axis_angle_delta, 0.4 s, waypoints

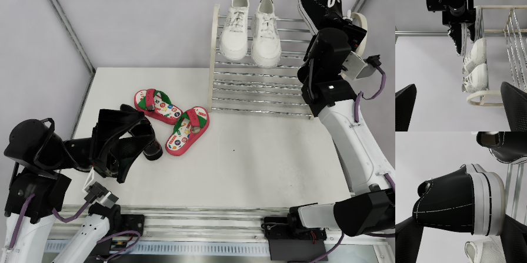R 441 -327 465, 79 -61 0, -3 -3 -100, 74. L 126 135 448, 12 -99 4, 1 -4 -100, 85. Camera -119 15 861, 51 1 -86, 2 -100 -1

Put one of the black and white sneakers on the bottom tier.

right position: -3.3 2.7 6.7; rotation: 0.07 -0.34 0.94 10.7; gripper: 3.4
left position: 0.0 0.0 0.0; gripper: 8.4
